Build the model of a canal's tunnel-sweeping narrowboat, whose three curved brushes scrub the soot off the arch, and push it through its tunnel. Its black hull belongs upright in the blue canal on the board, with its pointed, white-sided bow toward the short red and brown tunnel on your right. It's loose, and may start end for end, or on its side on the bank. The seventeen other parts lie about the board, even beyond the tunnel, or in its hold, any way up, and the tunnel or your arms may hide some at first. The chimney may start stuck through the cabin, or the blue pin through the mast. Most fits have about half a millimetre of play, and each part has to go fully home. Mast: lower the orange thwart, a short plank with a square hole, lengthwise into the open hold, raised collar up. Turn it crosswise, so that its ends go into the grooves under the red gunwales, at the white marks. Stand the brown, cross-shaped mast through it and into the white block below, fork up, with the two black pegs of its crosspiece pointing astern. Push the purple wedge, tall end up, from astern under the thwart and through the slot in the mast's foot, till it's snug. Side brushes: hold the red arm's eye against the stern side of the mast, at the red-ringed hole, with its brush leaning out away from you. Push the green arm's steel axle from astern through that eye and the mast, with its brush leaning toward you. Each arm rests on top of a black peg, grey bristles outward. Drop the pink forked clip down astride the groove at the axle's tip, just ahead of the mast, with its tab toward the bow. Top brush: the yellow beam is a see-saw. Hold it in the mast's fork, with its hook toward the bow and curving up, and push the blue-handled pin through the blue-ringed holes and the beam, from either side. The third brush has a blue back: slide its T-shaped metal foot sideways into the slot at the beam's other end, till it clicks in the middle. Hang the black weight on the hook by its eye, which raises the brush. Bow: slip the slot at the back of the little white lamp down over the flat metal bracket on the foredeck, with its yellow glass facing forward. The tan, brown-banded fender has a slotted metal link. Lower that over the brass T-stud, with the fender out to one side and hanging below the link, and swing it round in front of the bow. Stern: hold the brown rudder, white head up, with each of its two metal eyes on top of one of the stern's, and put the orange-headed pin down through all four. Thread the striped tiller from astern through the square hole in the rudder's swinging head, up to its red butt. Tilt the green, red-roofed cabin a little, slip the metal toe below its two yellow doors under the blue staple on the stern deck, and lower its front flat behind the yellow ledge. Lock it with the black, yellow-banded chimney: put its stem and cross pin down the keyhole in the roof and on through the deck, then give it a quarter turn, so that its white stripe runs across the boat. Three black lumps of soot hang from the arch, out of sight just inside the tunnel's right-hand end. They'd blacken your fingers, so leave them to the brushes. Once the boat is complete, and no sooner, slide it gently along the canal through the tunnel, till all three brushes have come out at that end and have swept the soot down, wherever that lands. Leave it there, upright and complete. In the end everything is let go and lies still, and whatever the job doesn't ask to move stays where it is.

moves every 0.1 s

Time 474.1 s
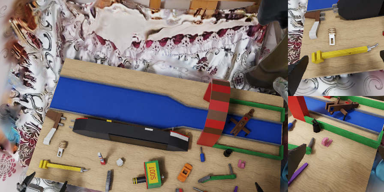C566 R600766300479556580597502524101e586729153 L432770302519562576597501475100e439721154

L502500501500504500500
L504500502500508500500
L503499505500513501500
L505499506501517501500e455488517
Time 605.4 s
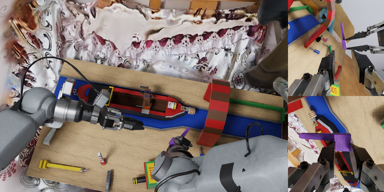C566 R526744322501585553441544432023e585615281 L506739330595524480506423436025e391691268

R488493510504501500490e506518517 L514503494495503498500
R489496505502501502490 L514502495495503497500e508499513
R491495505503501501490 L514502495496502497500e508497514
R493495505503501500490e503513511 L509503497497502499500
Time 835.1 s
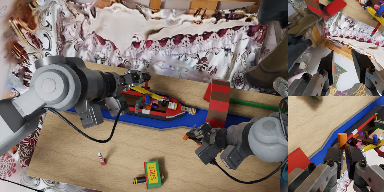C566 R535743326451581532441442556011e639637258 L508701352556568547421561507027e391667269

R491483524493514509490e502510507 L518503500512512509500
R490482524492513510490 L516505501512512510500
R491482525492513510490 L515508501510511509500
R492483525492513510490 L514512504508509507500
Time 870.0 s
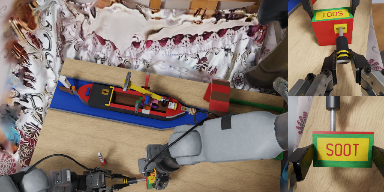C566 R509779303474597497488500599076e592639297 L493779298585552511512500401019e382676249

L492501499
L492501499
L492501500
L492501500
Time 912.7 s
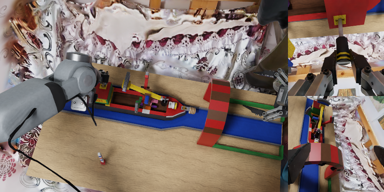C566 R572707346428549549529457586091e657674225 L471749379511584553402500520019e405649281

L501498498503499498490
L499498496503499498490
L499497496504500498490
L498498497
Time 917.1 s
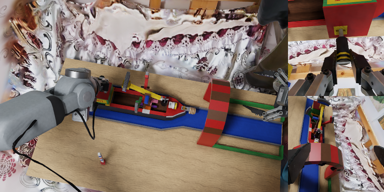C566 R572707346428549549529457586091e657674225 L471757378513580558402502519019e404652281

L500504500
L501504500
L501505500
L500505500
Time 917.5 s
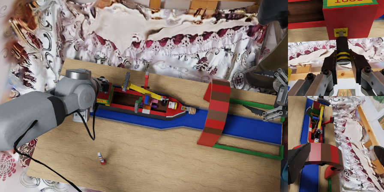C566 R572707346428549549529457586091e657674225 L471758378513580558402502519019e404653281

L500505500
L500505500
L500505500
L500505500
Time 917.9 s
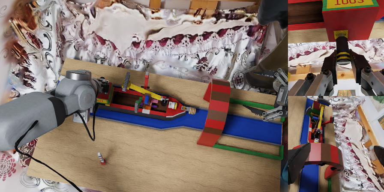C566 R572707346428549549529457586091e657674225 L471760378513580558402502519019e404653282

L501505500
L501505500
L501505500
L501504500
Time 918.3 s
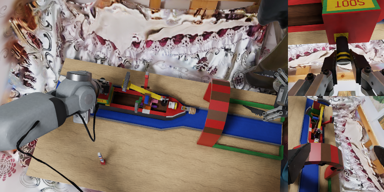C566 R572707346428549549529457586091e657674225 L471761378513580558402502519019e404654282

L501504500
L501504500
L501504500
L501503500
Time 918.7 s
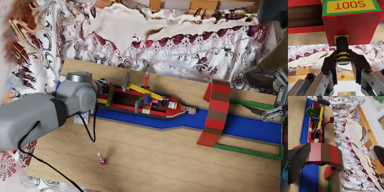C566 R572707346428549549529457586091e657674225 L471762378513580558402502519019e404654283

L501502500
Le499505500
hold
hold
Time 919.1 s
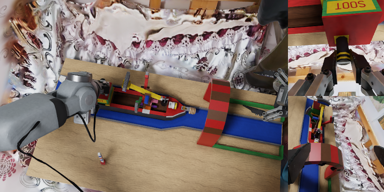C566 R572707346428549549529457586091e657674225 L471762378513580558402502519019e404655283

hold
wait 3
L501501500500503500490
L501501499500507501490
L501501499499511500490
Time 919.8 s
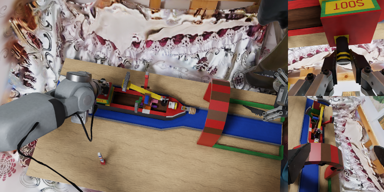C566 R572707346428549549529457586091e657674225 L471762378516581557404501526019e403655282

L500501499499515500490
L500501499500516499490
L500501499500515499490
L500501499499515499490
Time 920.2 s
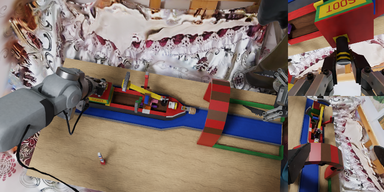C566 R572707346428549549529457586091e657674225 L472762378529580552412501548019e401655279

L500501499499516500490
L500501499500516500490
L500501499500516500490
L500501499500516500490
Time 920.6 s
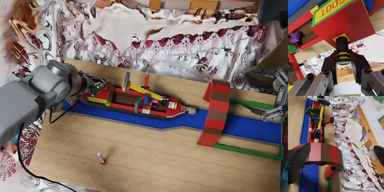C566 R572707346428549549529457586091e657674225 L472762377541580544426501568019e401654280

L500501500499516500490
L500501500499516500490
L500501500500516500490
L500501500500516500490
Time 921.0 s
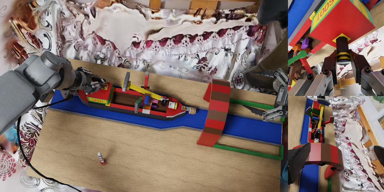C566 R572707346428549549529457586091e657674225 L472762377550580532445501583019e404654283

L500501500500516500490
L500501500500516500490
L500501500500516500490
L500501500500516500490
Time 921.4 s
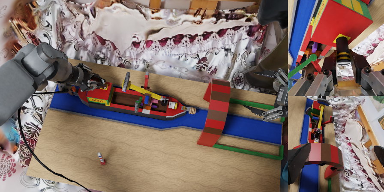C566 R572707346428549549529457586091e657674225 L472762376556580520466501594019e409654287

L500500500500516500490
L500500501500516500490
L500501501500516500490
L500501501500516500490
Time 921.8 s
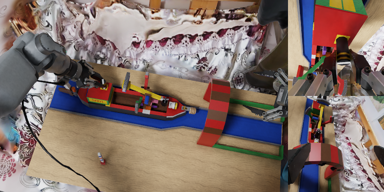C566 R572707346428549549529457586091e657674225 L472762375560580506489501599019e414657293

L500501501500516500490e514516514
L500501501500516500490e515517514
L500500502500516500490
L500501502500513500490
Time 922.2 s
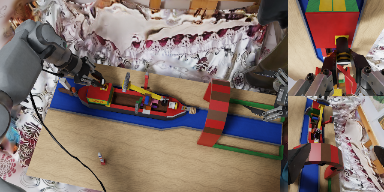C566 R572707346428549549529457586091e657674225 L471762375559580492512501599019e421663298

L500501502500510500490
L500501502501505500490
L501501503
L501500502
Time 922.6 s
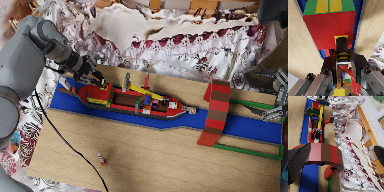C566 R572707346428549549529457586091e657674225 L471762375559580488519501598019e424665301

L501500502
L501501502
L501501502
L501500502
L501500502
L501501502500500500514
L501501502500500500514
L501501502501500500512
L500499502
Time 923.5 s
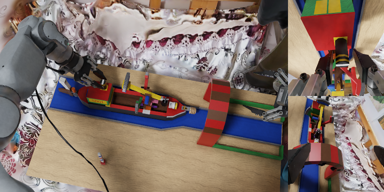C566 R572707346428549549529457586091e657674225 L472763375558580488519501598031e424666301

L500498501
L500498501
L500498501
L497495501
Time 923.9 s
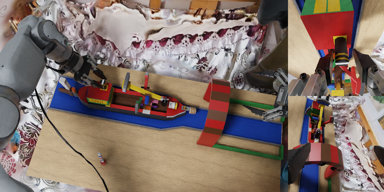C566 R572707346428549549529457586091e657674225 L471762375559580488519501598031e424665301

L494492501
L491487502
L489484502500499500500
L490485502
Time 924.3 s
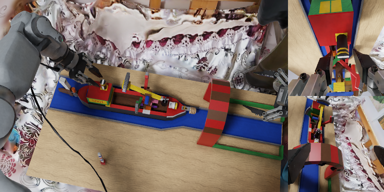C566 R572707346428549549529457586091e657674225 L468758375558580488519501598031e422664300

L492488502
L496494502
L499497501
L500499500
